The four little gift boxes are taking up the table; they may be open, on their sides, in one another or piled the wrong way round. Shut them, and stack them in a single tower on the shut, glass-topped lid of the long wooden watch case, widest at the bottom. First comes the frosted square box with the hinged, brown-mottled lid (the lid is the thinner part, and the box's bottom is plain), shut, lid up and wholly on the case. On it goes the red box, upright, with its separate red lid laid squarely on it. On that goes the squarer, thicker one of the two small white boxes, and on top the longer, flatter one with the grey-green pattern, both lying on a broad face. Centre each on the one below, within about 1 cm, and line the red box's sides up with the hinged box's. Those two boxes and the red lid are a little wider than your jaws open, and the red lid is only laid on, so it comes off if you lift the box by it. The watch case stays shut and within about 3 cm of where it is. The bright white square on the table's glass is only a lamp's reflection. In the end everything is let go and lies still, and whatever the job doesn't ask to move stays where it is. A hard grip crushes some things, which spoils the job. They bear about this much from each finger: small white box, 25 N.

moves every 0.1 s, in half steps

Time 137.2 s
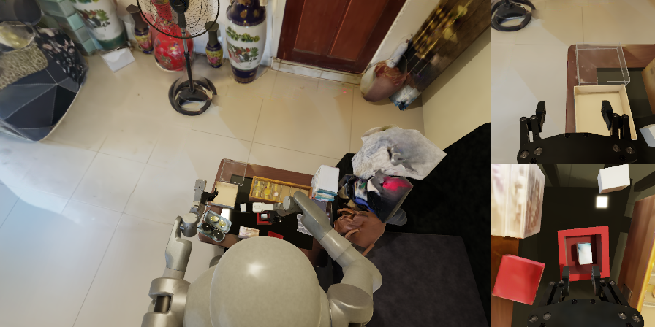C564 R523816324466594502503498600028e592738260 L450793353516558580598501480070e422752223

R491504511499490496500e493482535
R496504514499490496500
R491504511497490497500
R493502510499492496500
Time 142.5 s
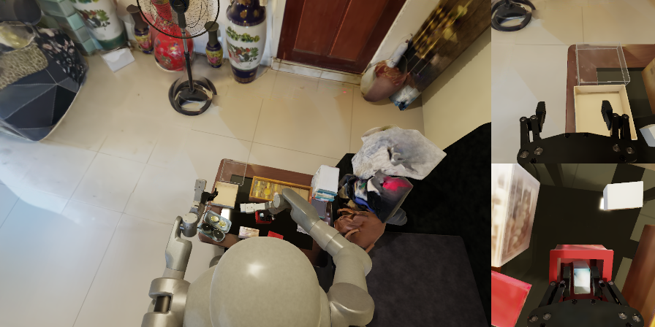C564 R516826327468595499494499600025e584737270 L450793353516558580598501480070e422752223

R501498502499500498493
R501498502500500500493
R501498502500500500493
R501498502500500500493
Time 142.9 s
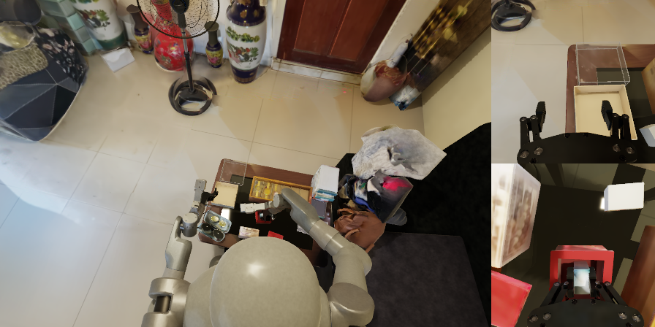C564 R516826327469595498493500600017e584737270 L450793353516558580598501480070e422752223

R501498502500500500493
R501500502500500500494
R502500499500500500495
R500500500500500500495
R500492500500500500506
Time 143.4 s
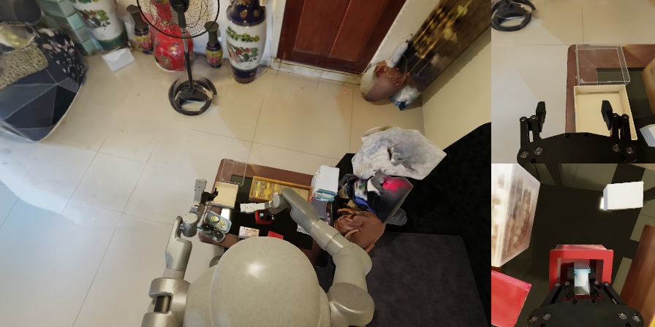C564 R516826327469595498493500600016e584736270 L450793353516558580598501480070e422752223

R500484500
R501468502
R501456502
R501442504
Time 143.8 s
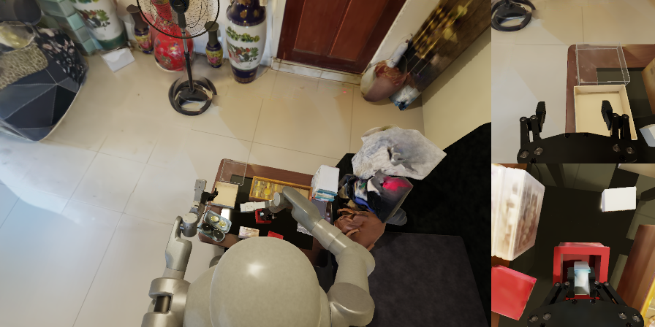C564 R516819326469595498493500600016e586735270 L450793353516558580598501480070e422752223

R501432504
R501456504
R501486504
hold
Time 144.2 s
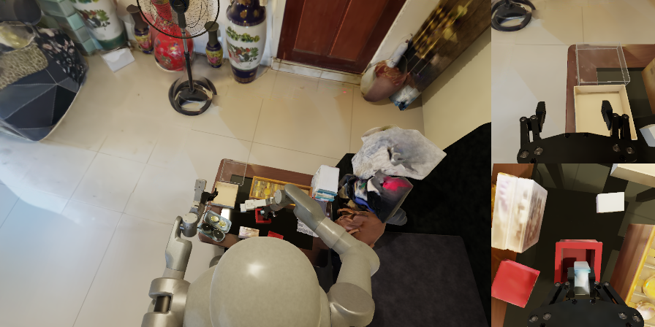C564 R516812327469595498493499600016e590733270 L450793353516558580598501480070e422752223

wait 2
R516498497500516500500
R532494497500530500500
R540494493498534501500
R538494493498536501500
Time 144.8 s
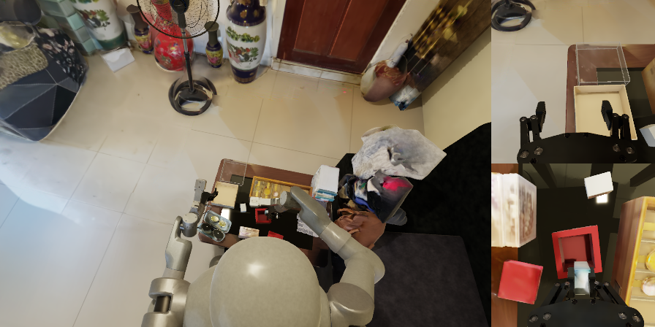C564 R522811327469595505514500599016e594734265 L450793353516558580598501480070e422752223

R538496493500536500500
R537498491500534500500
R539502491498534501500
R540504493499536502500
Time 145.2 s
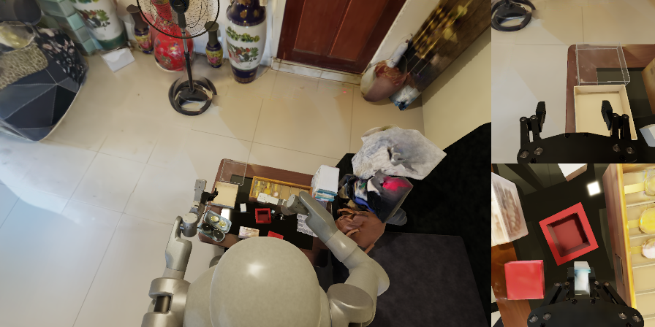C564 R530810327471595513539500592016e597737257 L450793353516558580598501480070e422752223

R539508491500536500500
R537512489498536501500
R535514490499534502500
R533516493498534501500
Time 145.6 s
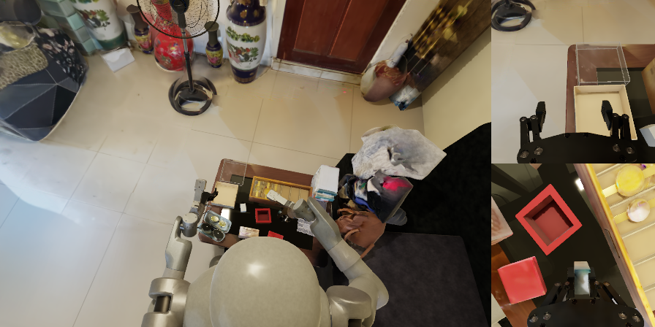C564 R538811326475595519559499581016e597741248 L450793353516558580598501480070e422752223

R530520489498536501500
R526520490499536502500
R526526488499536502500
R526526490499536502500
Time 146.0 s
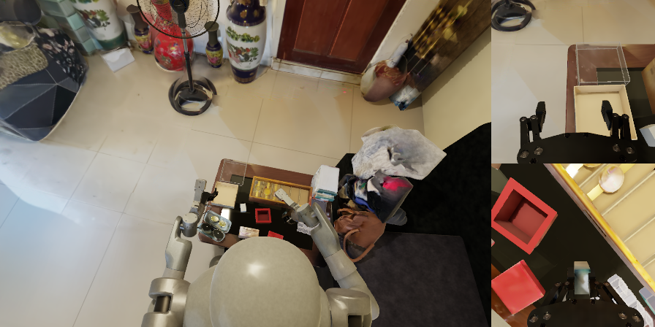C564 R546816326481595526580499560016e590747238 L450793353516558580598501480070e422752223

R524528489499536502500
R524530491498536501500
R509522489496522501500
R497522488495512504500
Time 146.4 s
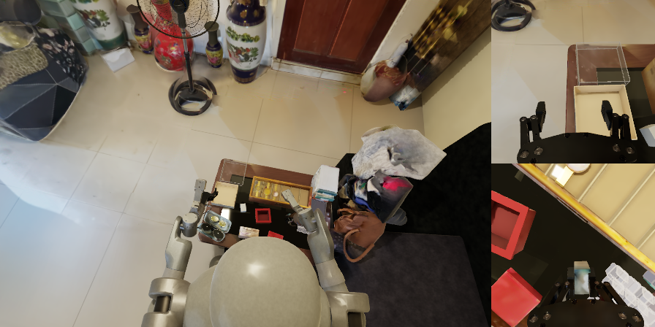C564 R550820325486595529590500544016e577753230 L450793353516558580598501480070e422752223

R499522496497512503500
R505524496498510501500e462508490
R503520497500508500500e466508489
R498518494501506502500
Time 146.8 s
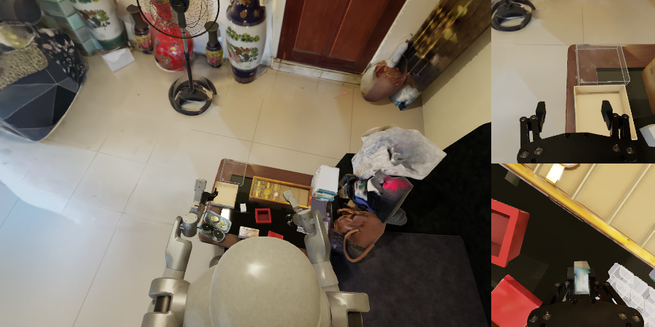C564 R551824325488595529592500539016e571754228 L450793353516558580598501480070e422752223

R501512496
R499510496
R499512498
R499514498
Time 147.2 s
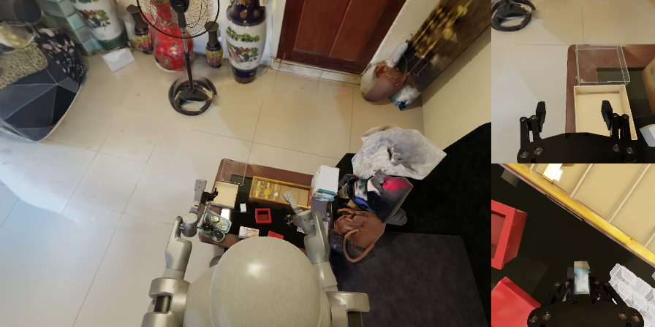C564 R551826325488595530593500538016e569755228 L450793353516558580598501480070e422752223

R499512498e484502501
R498508499e484502501
R495504497
hold
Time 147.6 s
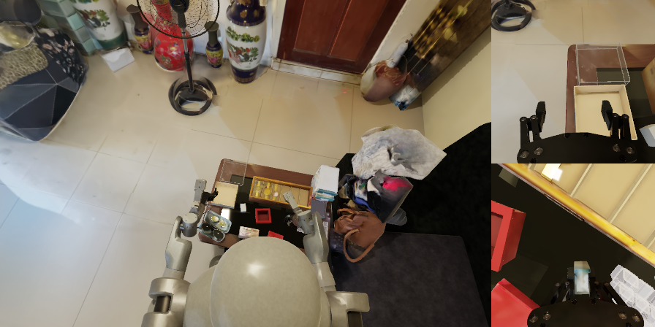C564 R551827325488595530593500538016e567755228 L450793353516558580598501480070e421752223

hold
hold
R499502498498502501520 L511506487494514500460
R499500498498502501520 L521512473487528498460
R498478494500500500514 L520512469487532499460
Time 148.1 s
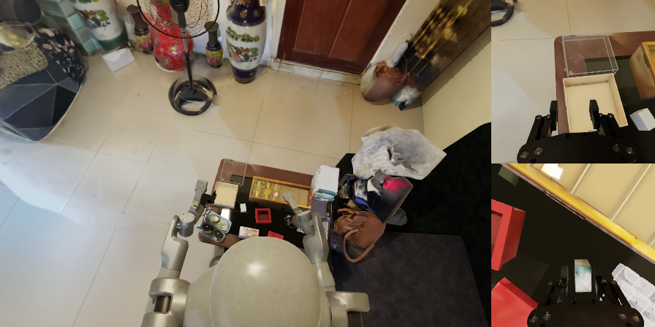C564 R551827324488595529593501537033e568755228 L453795349527562574595498468033e416750224

R499454490 L518510470487532499478
R493458483498490507500 L520512467485534500489
R484470482495482512500 L518512470485532500500
R485478484495480512495e538492504 L518514470485532500500
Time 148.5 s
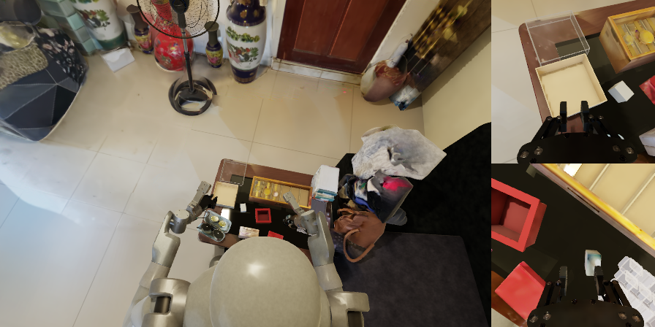C564 R548819320479595525589508544034e575753227 L458797342544568558584492446017e406745229

R479480485496478514495e531492506 L518514470485532500500
R477484484496480516493 L516514470485532500500
R479486485496480514493 L518514470485532498500
R474490482496478514493 L517514472487532498500
